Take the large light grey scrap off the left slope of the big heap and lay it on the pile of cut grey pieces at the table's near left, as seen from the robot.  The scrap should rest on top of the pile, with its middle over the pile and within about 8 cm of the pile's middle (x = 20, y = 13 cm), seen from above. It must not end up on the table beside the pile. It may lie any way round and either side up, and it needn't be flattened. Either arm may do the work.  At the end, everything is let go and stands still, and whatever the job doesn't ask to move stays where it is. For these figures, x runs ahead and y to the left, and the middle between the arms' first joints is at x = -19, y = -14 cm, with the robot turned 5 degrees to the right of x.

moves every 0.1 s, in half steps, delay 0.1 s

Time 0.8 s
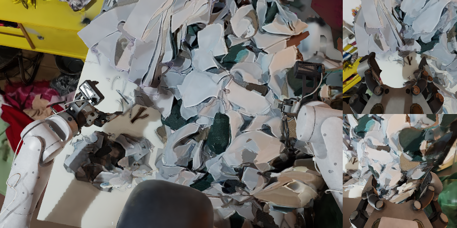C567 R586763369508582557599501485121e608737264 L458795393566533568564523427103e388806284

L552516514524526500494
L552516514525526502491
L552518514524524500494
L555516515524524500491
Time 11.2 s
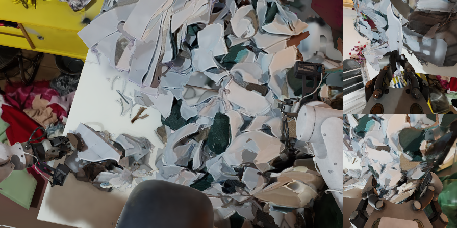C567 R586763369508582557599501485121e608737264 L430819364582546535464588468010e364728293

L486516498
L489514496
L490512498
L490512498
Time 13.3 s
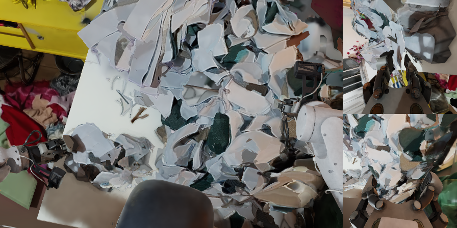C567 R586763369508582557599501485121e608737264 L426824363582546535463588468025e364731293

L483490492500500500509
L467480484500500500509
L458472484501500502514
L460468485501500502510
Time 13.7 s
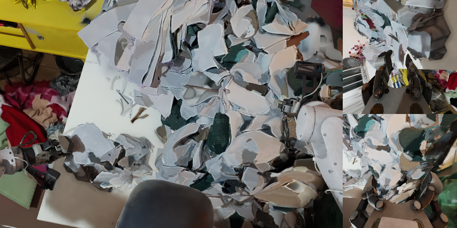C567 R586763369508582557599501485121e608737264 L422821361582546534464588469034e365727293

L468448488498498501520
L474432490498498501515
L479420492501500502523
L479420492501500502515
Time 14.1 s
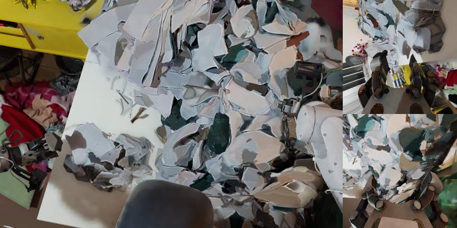C567 R586763369508582557599501485121e608737264 L416812359582546534464588468054e368717291

L488452497503500501509
L496486500
hold
hold
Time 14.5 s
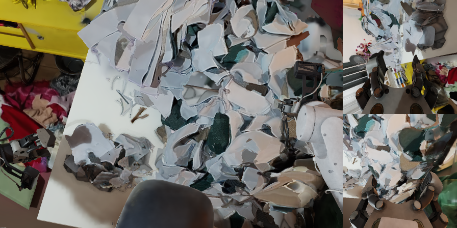C567 R586763369508582557599501485121e608737264 L414802358581547535463588469069e372709287

hold
hold
hold
hold
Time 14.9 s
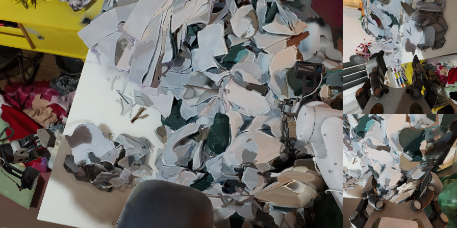C567 R586763369508582557599501485121e608737264 L414802357581546535463588469069e372709287

hold
hold
hold
hold
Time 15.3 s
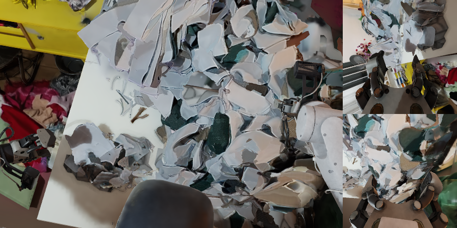C567 R586763369508582557599501485121e608737264 L414802357581546535463588469069e372709287

hold
hold
hold
hold
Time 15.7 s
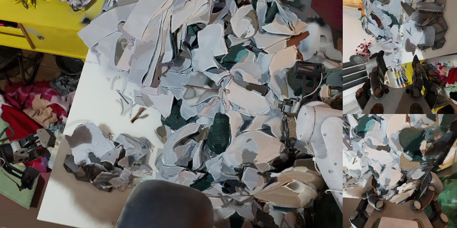C567 R586763369508582557599501485121e608737264 L414802357581546535463588469069e372709287

done
